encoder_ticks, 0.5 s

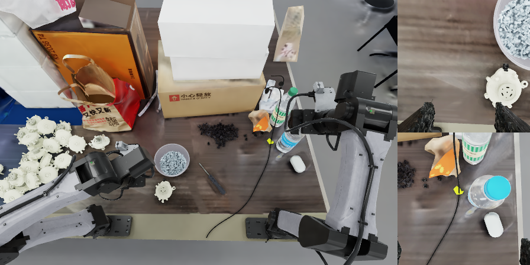R joints -14 78 98 -85 -7 -13, 274 -356 296, 44 1 -90, -1 -100 -1, 94. L joints -56 65 61 -77 -15 -58, 146 174 165, 31 1 -95, 5 -100 0, 48. Camera -44 -37 858, 45 0 -89, 1 -100 0
1887,2934,3167,1081,1972,1906,94,1410,2784,2744,1173,1878,1387,48

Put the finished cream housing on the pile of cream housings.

1887,2934,3167,1081,1972,1906,94,1250,2869,2710,1224,1860,1182,48
